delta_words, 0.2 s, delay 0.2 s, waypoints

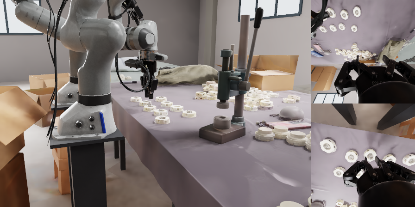R -32 261 1271, 0 100 0, -49 0 87, 36. L -78 -82 1580, 48 86 17, -33 0 94, 88. Camera 335, 0 23 97, 100 0 0

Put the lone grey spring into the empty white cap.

R left 3 down 4 away 1 ccw 1 tipleft 1
